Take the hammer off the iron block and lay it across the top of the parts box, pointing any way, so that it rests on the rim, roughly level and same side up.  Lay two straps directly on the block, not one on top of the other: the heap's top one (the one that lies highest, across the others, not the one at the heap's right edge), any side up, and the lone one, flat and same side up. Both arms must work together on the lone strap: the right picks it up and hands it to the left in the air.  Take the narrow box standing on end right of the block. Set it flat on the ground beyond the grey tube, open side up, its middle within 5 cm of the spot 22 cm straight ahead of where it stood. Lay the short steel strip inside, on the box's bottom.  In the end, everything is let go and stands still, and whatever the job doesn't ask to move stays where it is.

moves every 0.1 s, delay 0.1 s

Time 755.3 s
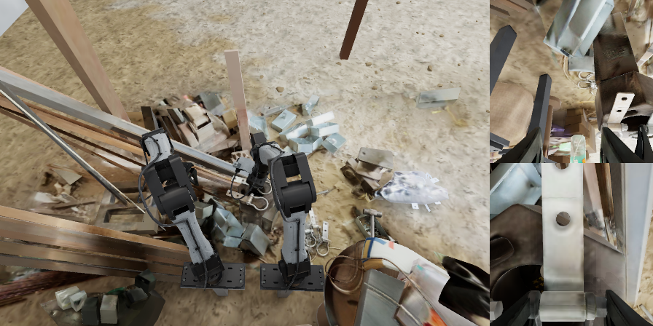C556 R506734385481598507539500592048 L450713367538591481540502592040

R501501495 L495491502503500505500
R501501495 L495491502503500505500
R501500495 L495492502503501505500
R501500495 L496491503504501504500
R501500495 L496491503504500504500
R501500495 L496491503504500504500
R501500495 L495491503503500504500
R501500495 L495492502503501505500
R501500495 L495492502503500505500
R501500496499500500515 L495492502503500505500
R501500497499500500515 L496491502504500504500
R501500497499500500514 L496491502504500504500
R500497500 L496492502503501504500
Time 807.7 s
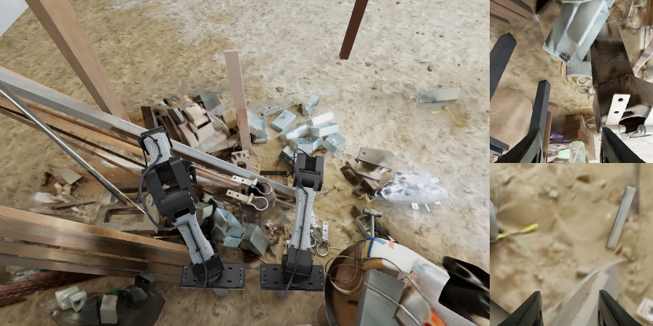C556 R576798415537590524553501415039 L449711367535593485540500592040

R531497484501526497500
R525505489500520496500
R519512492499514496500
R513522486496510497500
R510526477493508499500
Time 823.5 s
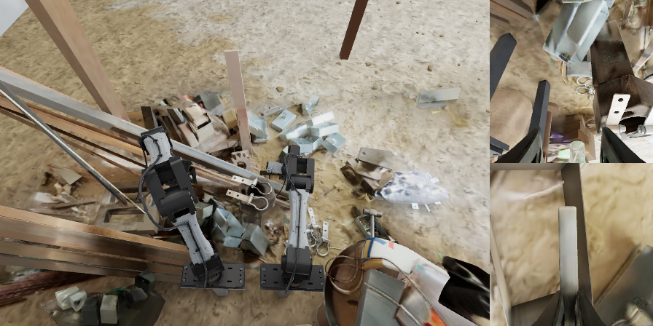C556 R542798435479590539513464592011 L449711367535593485540500592040

R501499503
R501499503
R501499503
R501499503
R501499502
R501499502
R501500502
R501500502
R501500502
R501499502
R501508501
R501516501500499500490
R500522500
R500525498
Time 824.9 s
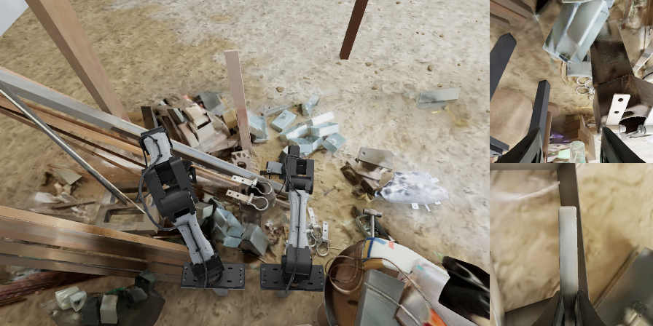C556 R542803436479589540513462592011 L449711367535593485540500592040

R500523496
R500519498
R500511498
R500509498
R500509498
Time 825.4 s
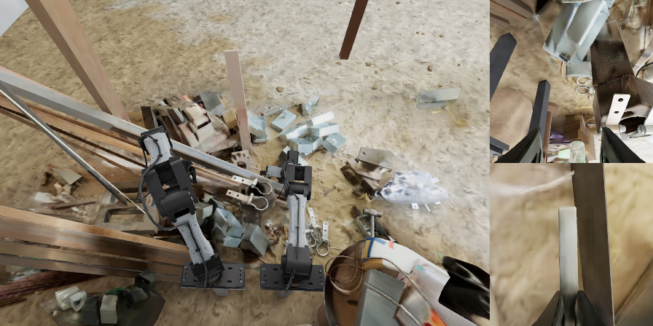C556 R542809436479589540513462592011 L449711367535593485540500592040

R500510499
R500509496
R500510494
R500509495
R500509497
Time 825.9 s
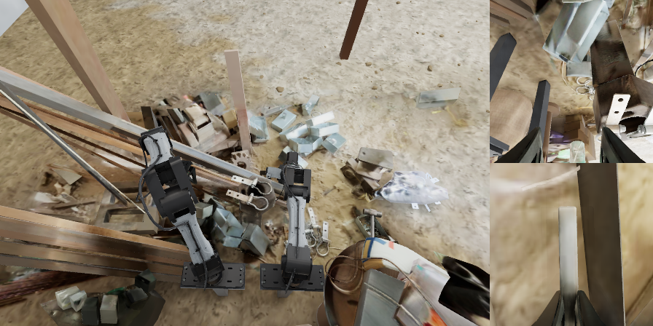C556 R542813436479589540513462591011 L449711367535593485540500592040

R500509497
R500507496
R500504496
R500502496
R500500497
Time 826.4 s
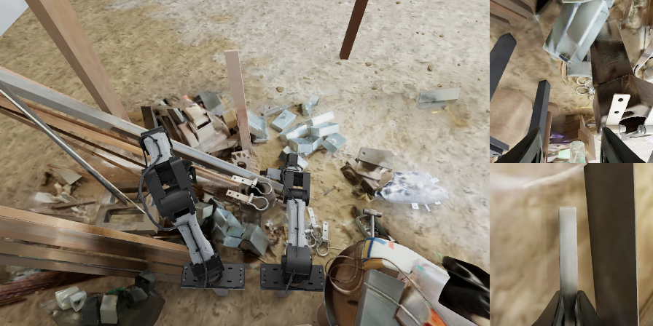C556 R542815436479589540513462592011 L449711367535593485540500592040

R500500498
R500500497
R500500497
R500500497
R500500497
R500500497
R500500497
R500500497
R501500498
hold
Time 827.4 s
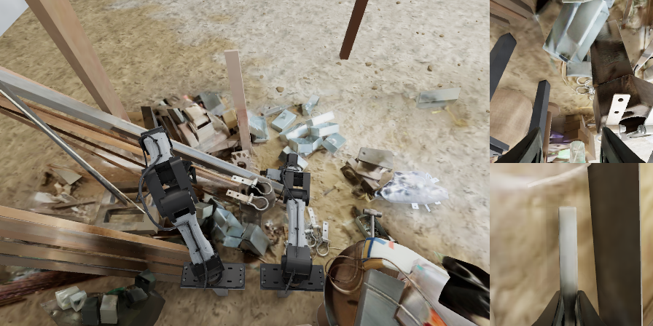C556 R542815435478590539513463592011 L449711367535593485540500592040

hold
R501498501
R501498501
R501498501500500500514
R501498501500500500514
R501498501500500500512
hold
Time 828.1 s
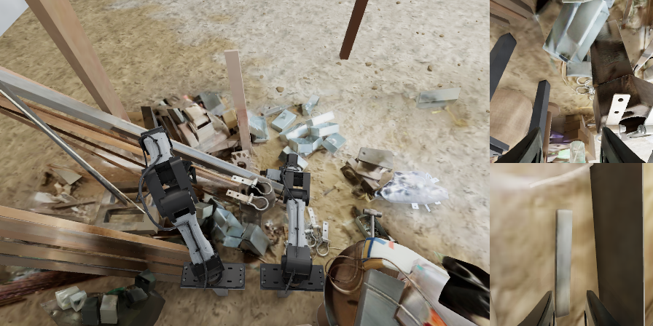C556 R541815435478589539512463592023 L449711367535593485540500592040

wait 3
R500498501
R500498502
R500498502
R501498501
R501499501
hold
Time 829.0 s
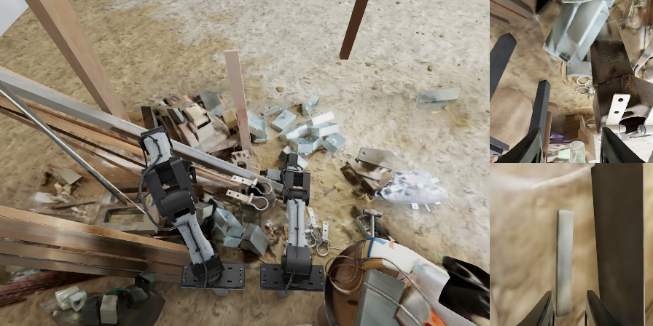C556 R541815435478590538512463592023 L449711367535593485540500592040

R500490501
R500481501
R500468501
R501458502
R504454503
R507453505
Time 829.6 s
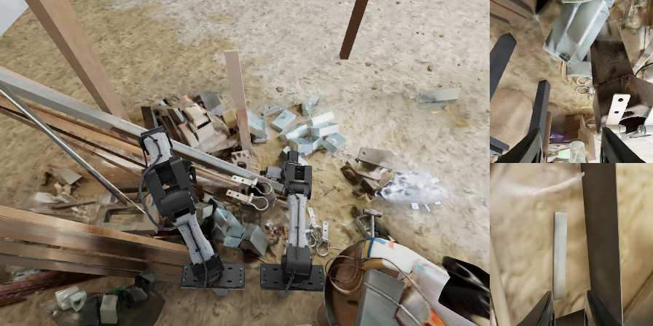C556 R541806434478590537513465593023 L449711367535593485540500592040

R516450506
R524446508503500499500
R533444508504500499500
R537445508504500499500
R531455506503500499500
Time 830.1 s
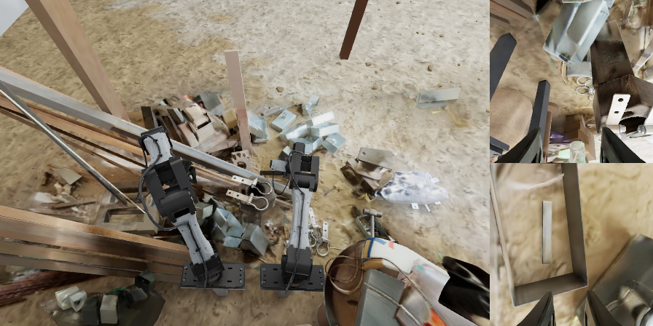C556 R549789434478590537513465593023 L449711367535593485540500592040

R522465503
R510479500
R503487499
R501491500
R501490503
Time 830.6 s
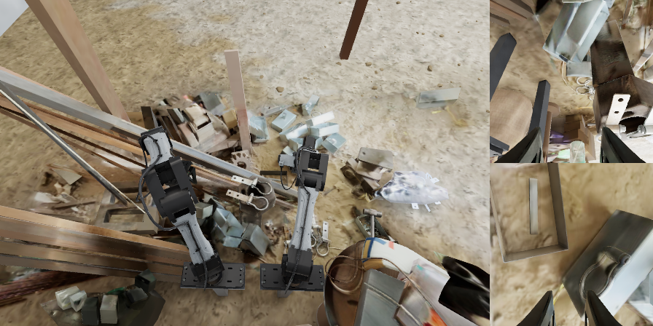C556 R554783433478590537513465593023 L449711367535593485540500592040

R501489505
R501489506
R502489507503499499500
R502489506
R502489507
R502489507
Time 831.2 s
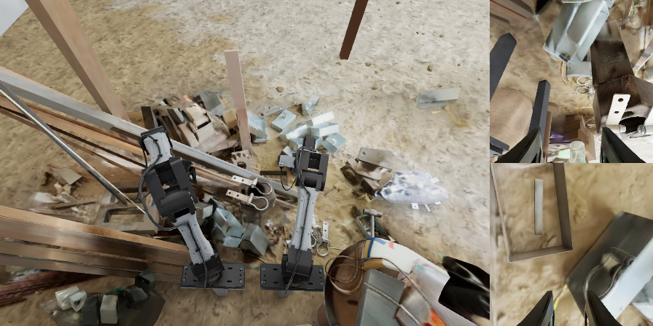C556 R554783433478590536512466593023 L449711367535593485540500592040

R501489507
R502489507
R502489507
R502489507
R502489507
R502489507
R501490507
R501493505
R501497503
R501498502
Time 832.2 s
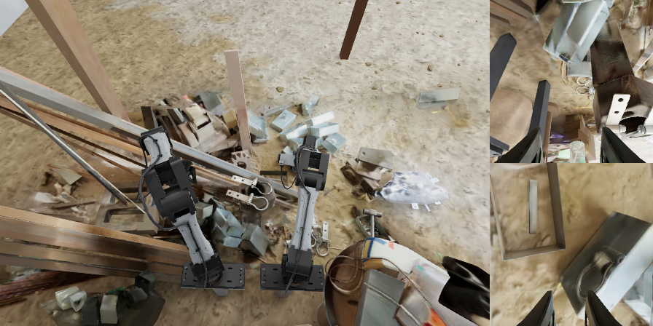C556 R555781434478590538512464593023 L449711367535593485540500592040

R501498502
R500498502
R500498502
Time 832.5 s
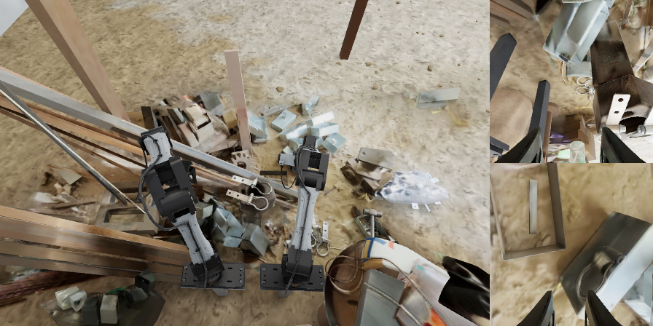C556 R555781434478590538512464593023 L449711367535593485540500592040

done
